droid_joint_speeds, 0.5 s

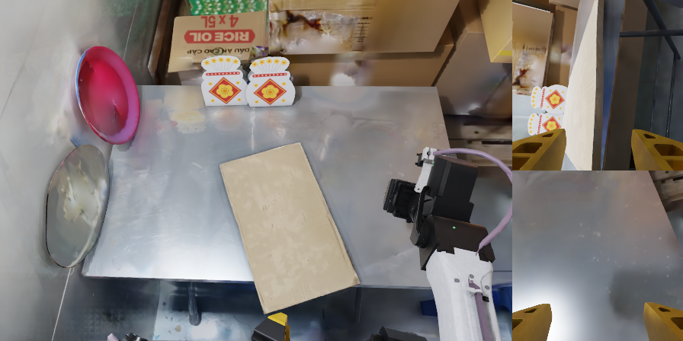R joints -14 62 41 -29 1 1, 290 -302 129, 61 -16 -77, -26 -97 0, 61. L joints -111 114 21 35 -76 19, 68 -48 13, 86 -47 -20, -29 -12 -95, 43. Camera -12 -27 825, 46 4 -89, 1 -100 -4

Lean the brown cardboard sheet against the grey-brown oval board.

[0.00, 0.00, 0.00, 0.00, 0.00, 0.00, 0.35, 0.30, 0.31, -0.01, 0.83, 0.25, 0.84, 0.53]
